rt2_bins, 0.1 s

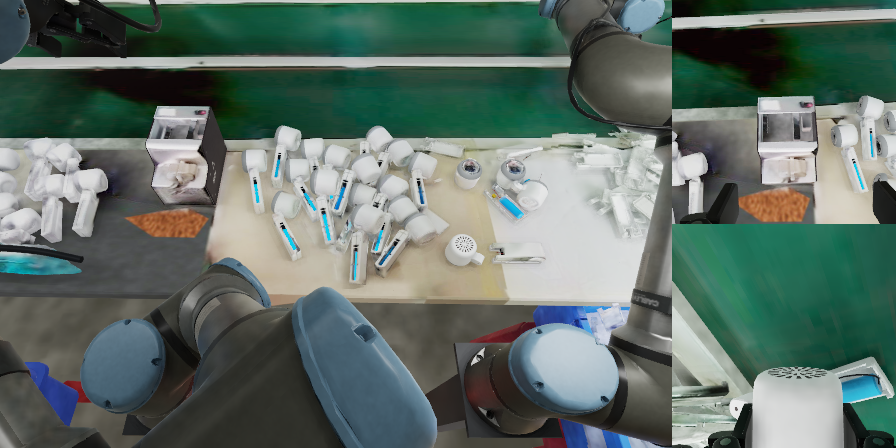R 691 -735 48, -34 -38 -86, 90 -39 -18, 57. L 376 350 428, 49 -1 -87, -2 -100 0, 88. Camera -99 7 764, 51 1 -86, 1 -100 0

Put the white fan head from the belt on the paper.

0 128 128 131 128 128 128 204 128 128 128 128 128 128 0
